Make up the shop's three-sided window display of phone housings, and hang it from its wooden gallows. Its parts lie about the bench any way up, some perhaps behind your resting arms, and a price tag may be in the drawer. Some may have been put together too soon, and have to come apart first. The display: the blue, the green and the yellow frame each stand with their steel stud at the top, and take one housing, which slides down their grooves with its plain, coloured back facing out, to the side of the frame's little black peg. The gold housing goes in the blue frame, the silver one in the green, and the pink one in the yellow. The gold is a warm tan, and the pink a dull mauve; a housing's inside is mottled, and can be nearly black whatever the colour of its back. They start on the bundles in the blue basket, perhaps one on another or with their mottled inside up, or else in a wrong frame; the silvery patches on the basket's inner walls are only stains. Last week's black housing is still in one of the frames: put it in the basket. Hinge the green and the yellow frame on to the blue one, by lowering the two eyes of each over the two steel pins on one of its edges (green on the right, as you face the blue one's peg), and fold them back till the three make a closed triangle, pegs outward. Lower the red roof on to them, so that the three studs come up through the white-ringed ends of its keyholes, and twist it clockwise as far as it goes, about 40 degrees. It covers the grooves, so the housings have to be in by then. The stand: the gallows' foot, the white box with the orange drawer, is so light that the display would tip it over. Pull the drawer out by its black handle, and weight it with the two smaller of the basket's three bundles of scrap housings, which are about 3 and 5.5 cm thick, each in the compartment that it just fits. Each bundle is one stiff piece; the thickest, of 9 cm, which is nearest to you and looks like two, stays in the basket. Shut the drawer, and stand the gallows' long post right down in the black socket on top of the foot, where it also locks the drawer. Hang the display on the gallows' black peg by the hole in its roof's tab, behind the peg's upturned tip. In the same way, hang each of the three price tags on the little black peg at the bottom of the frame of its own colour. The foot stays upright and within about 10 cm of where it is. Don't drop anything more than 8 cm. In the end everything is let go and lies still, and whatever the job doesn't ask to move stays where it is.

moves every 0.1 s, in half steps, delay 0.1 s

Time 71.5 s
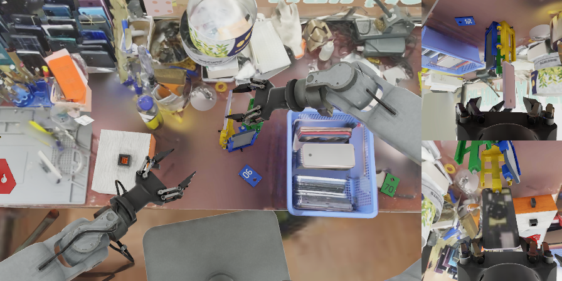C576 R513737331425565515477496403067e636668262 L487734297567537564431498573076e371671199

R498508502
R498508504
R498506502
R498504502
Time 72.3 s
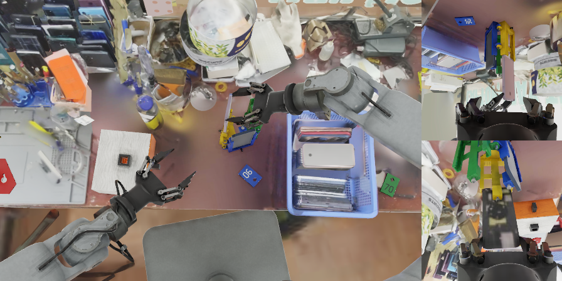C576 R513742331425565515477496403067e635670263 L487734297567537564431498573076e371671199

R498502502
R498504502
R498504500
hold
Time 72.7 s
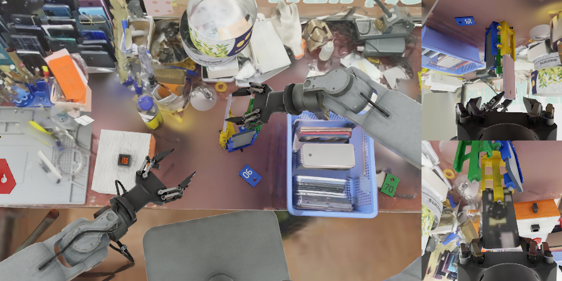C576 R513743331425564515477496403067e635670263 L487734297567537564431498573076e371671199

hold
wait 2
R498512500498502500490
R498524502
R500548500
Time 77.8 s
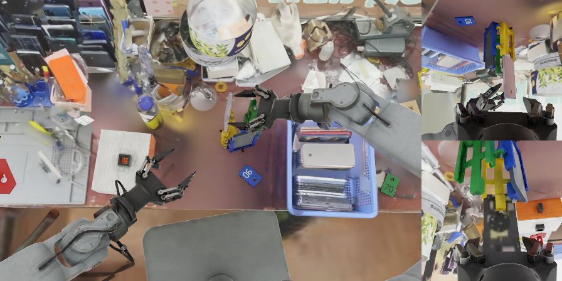C576 R515749332422560519474497404080e636672261 L487734297567537564431498573076e371671199

R479466503498496471500
R480470501496496469500
R480476501500494484500
R482484502502496498500
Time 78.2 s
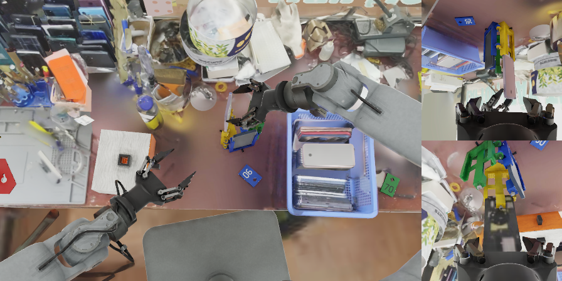C576 R513744332436575516475499403080e632669267 L487734297567537564431498573076e371671199

R498502500500500500491
R500504500500500498491
R500504500500500498482
R500504500500500500482
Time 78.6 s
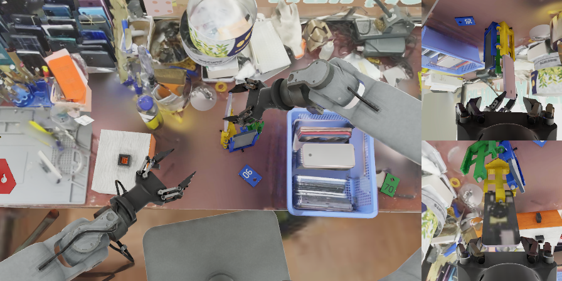C576 R512743332436576515476499403071e631668268 L487734297567537564431498573076e371671199

R500502500500500500482
R500502500500500500482
R500502500500500500491
R500504500500500500491
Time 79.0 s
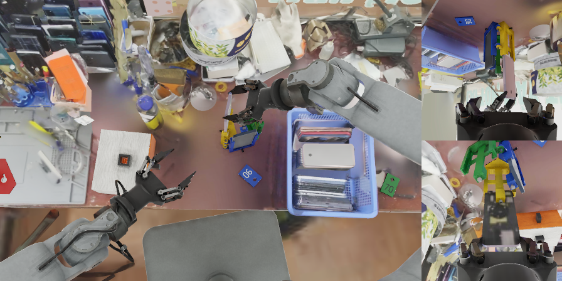C576 R512743332436576515476499403067e631668268 L487734297567537564431498573076e371671199

R500504500500500500491
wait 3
R502500500
R502498498502502502490
R502496498
R502496496500504502490
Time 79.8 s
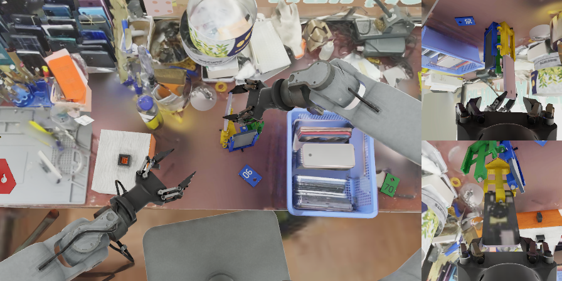C576 R512743332436575516475500403067e632668268 L487734297567537564431498573076e371671199

R502494496499504504490
R501492496501504504490e507486491
R500494498e504486497
R498494498
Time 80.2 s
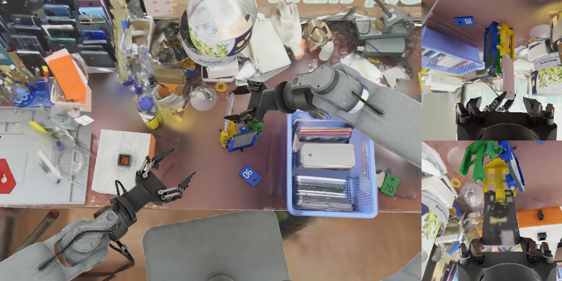C576 R512743332435574518472499404067e633667266 L487734297567537564431498573076e371671199

R498494500
R498496500
R498496500
R498496500
R498496500
R498496500
R498496498
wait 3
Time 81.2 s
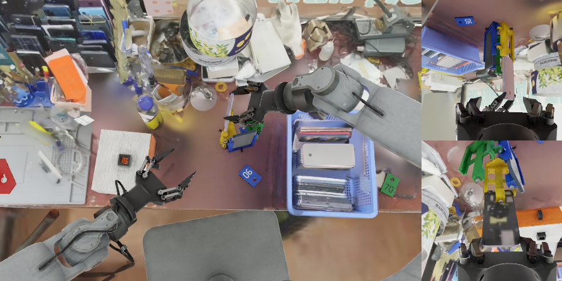C576 R512742332435573518472499404067e633667266 L487734297567537564431498573076e372671200

hold
R500502500 L510522517499514506513
R500504500 L522544535498528512513
L509532537501518510509
L507532539499518510500
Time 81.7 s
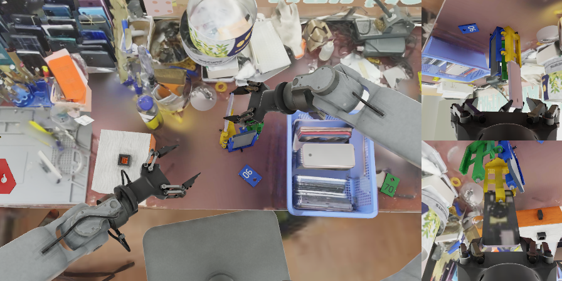C576 R512742332435573519472499404067e633667266 L490739300572541556440496580088e372672207

L519544539496528512500
L509530539501518508500
Re497486506 L507534539501518510500
Re497484506 L519546539498528512500
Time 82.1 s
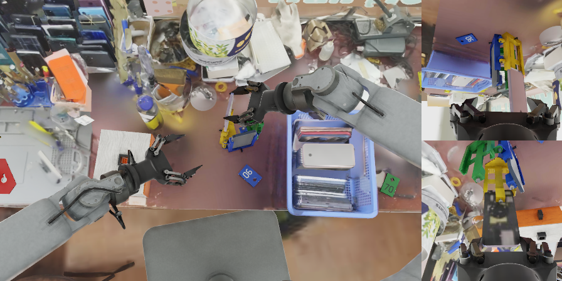C576 R512743332434573519472499404067e633666266 L493747306577546543454494589089e375673219

L511532538501518510500e521516555
L507532541501518510500e526518552
L519546537496528512500
L511534538499518508500
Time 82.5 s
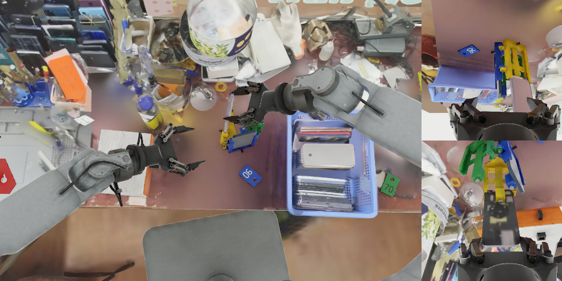C576 R512743331434573519472499404067e633665266 L497755311580553528472492596089e380676232

L509534539499518508500
L517546541498528512500
L513532538501520510500
Re498486504 L507534541499518510500
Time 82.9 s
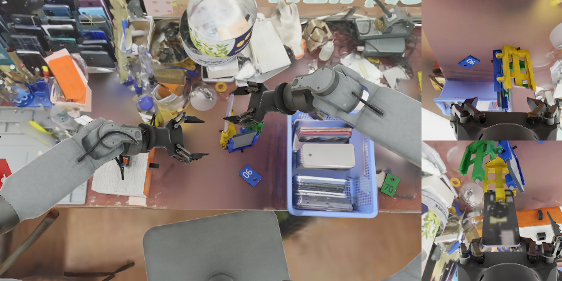C576 R512743331435573519472499404067e633664266 L501763318580558514489492599089e390678246

Re497484506 L515546540498528512500
L512534536501518510500
L506536535499514510500
L510542530497522510500
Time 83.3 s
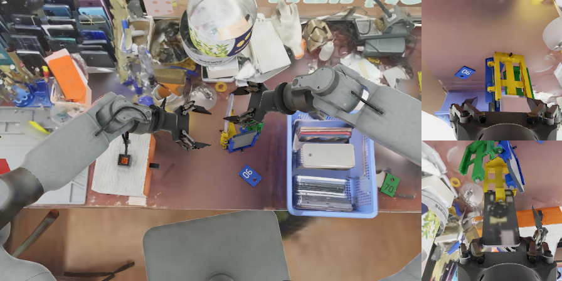C576 R512743331435573518472499404067e633663267 L503769324577564501505493600089e400680258

L516538534499520510500
L501524524499508506500
L500520518499508504500
L506522513499512506500
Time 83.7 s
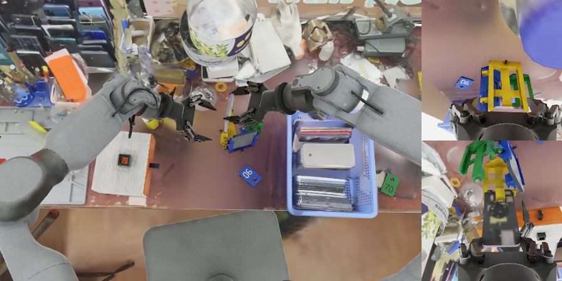C576 R512743331435573518472499404067e633662267 L505775329573567491517495598089e412682266

L510520515499510506500
Re498488504 L506516513499508504500
Re496486503 L503516510500506502500
L503514508500506502500
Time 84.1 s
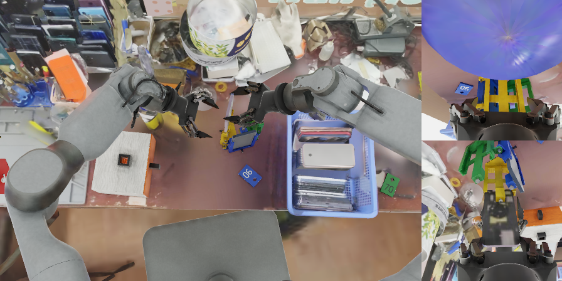C576 R512743331435573519472499404067e632662267 L507778332571569486524496597089e419685270

L503512506
L503510506500504502500
L503510504499506504500
L505510505
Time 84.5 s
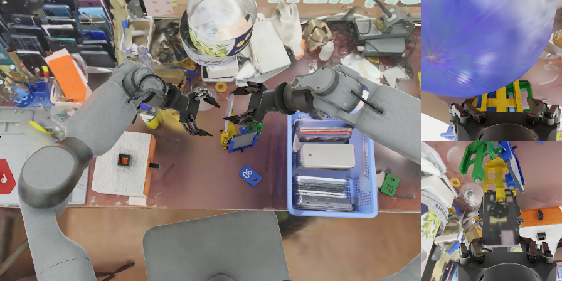C576 R512743331435573519472499404067e632661267 L507780333569570483527497596089e424686271

L504506502e510516499
L500504498e504514497
L504498501
hold
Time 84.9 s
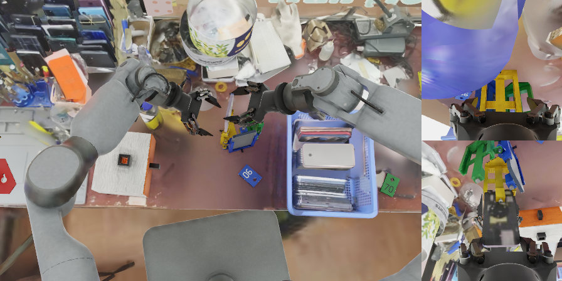C576 R512743331435573519472499404067e632661267 L508782333568571482528497596089e426688272

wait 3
L515508496501502506500
L523516493502502512500
L530514490504504513500
L525510491503504508500
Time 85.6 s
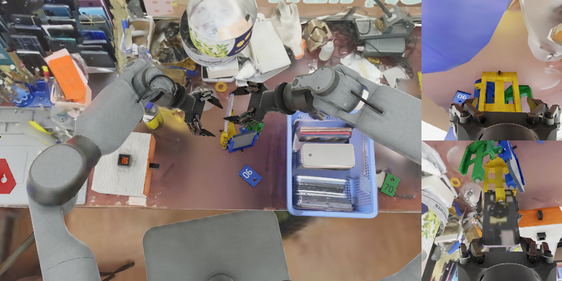C576 R512743331435573519472499404067e632661267 L510784333564575483528497596089e427687273

L515506494501504506500
L511508495
L508508497
L508512497e502516496
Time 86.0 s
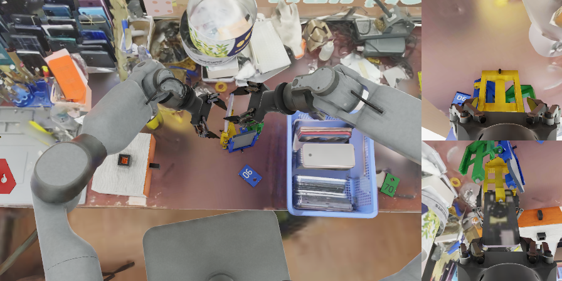C576 R512743331435573519472499404067e632661267 L513785332561577483530497595089e429687274

L506514497e503518494
L513510496
L510508497
L506504499
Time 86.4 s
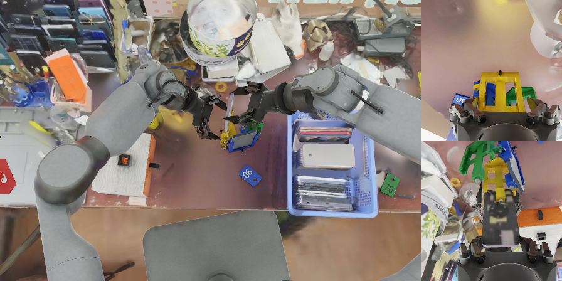C576 R512743331435573519472499404067e632661267 L514787332561577483530497595089e430689273

hold
L502500500502500500460
L502500500500500500460
L502500498500500500460
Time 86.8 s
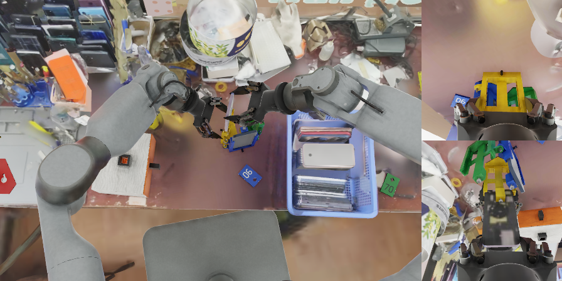C576 R512743332435573519472500404067e632661267 L514788331561578483530497595079e430689273

L502500500500500500460
L504500501500500500460
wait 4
R500498500
R500494500
R498492500
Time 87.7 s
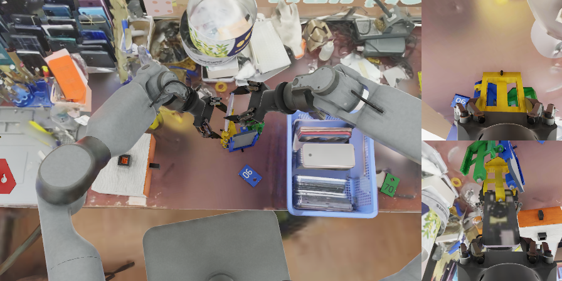C576 R512743332435573519472500404067e632661267 L514788331561578483530498595079e430689273

R498490500
R498488500
R500488500
R501488504
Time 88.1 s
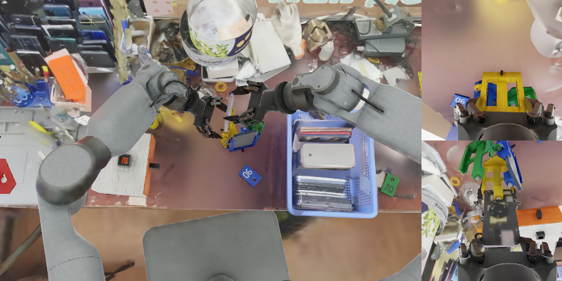C576 R512741331435573518472499404067e632660267 L515788332561578483530497595079e430689273

R501488504e498484500
R499492504e498486502
R501496504
hold
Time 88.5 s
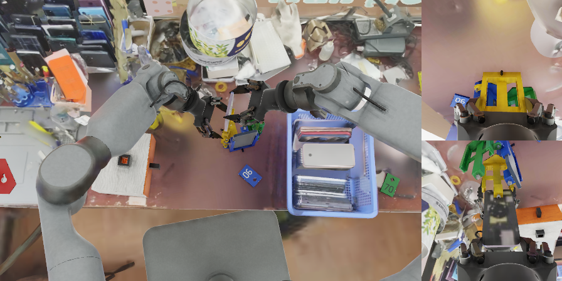C576 R512740331434573518472499404067e632659267 L515788332561578483530497595079e430689273

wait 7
R502500500502502502490
R504500499501504504490
R509502495501506504490
R509504495501506504490
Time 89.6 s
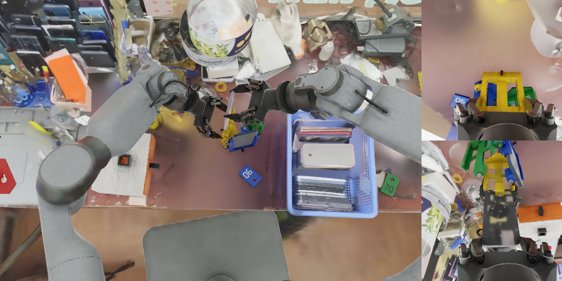C576 R513739332434572521470500404067e633659266 L515788332561578483530497595079e430689273

R505508495
R502512496
R500510498
R500510500
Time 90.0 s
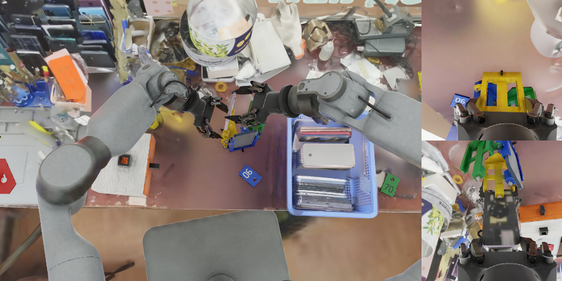C576 R513740331433571523469500405067e635660264 L515788332561578483530497595079e430689273

R500512500
R500512500
R502508500
R502504500
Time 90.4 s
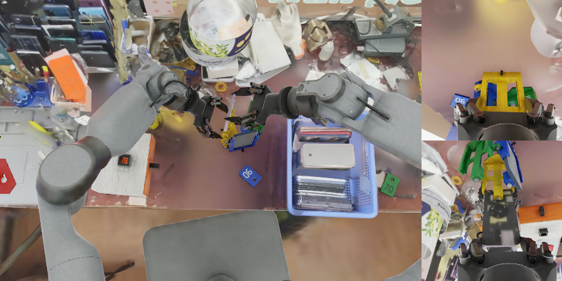C576 R513741331433571522469500405067e634660264 L515788332561578483530497595079e430689273

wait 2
R502500502
R502498502
R502504502
R502508502
R502508502
R500510500
R500510500
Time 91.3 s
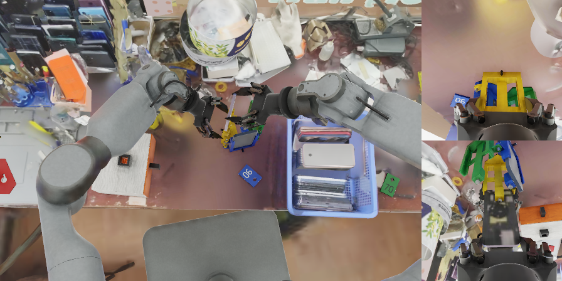C576 R513742331433571523468500405067e634660264 L515788332561578483530497595079e430689273

R500508500
R500510500
R500512502
R500510500
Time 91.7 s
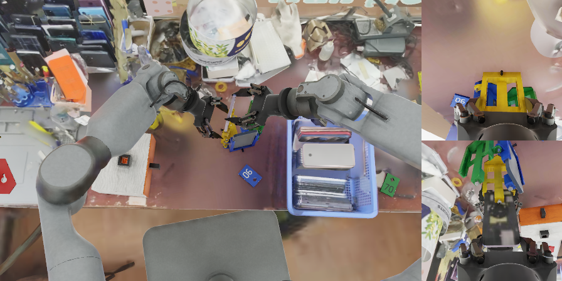C576 R513744331433571522469500405067e634661264 L515788332561578483530497595079e430689273

R500504500
hold
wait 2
R500512502
R500522502
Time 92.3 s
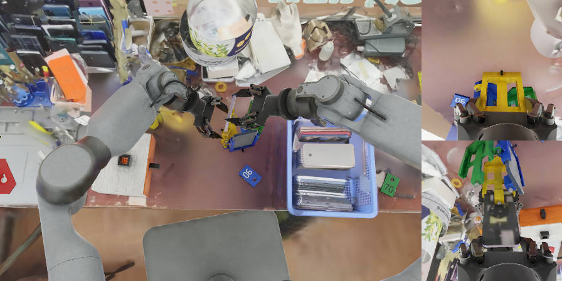C576 R513745331433571522469500405067e634661265 L515788332561578483530497595079e430689273

R498528500 L500500500500500500514
R498530500 L500500500500500500512
R498534502 L500500500500500500510
R500540502498502498490
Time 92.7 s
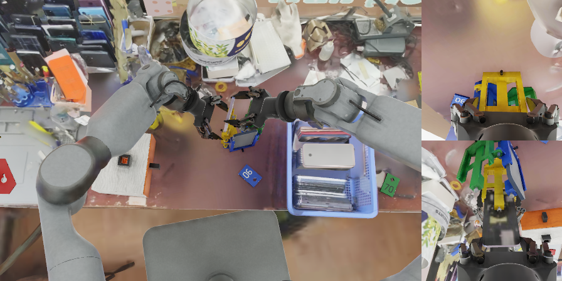C576 R513750332433570523469500405067e633662266 L515788332561578483530497595088e430689273

R500544502
R498544502
R500546502 Le495510495
R500542500496500498490 Le495512493
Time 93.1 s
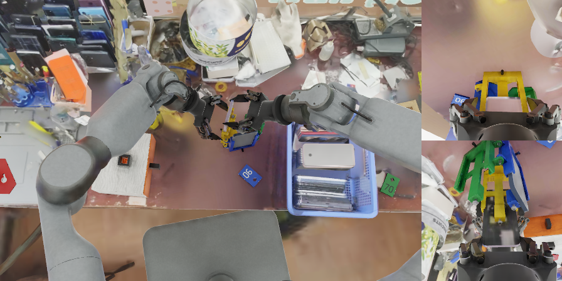C576 R512758332433571523468500405067e631664269 L515788331561578483530497595089e430690273

R500530500
R498522502 L496500501
R498522500 L496500501
R500522500 L494500501
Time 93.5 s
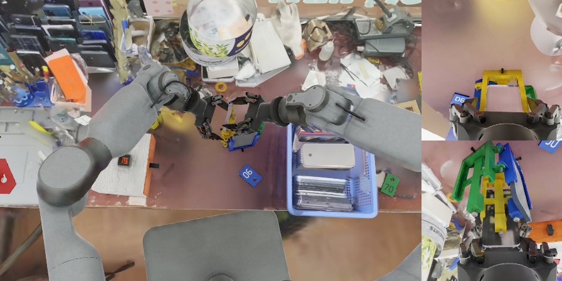C576 R512763333434572522468499405067e629666271 L515788331561577483530497595089e430691273

R500518500
R502510500
R502510500
R500510500
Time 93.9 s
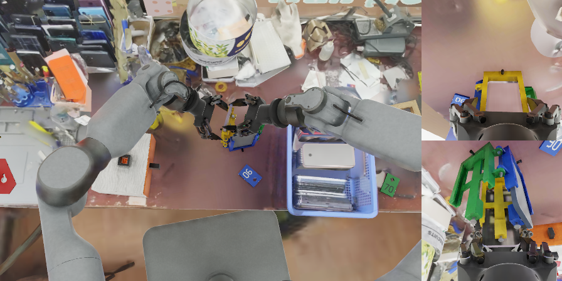C576 R512766333434572522468499405067e628666272 L515788332561578483530498595089e430691272

R500514500
R500514500
R502508500 Le497510496
Le497510496
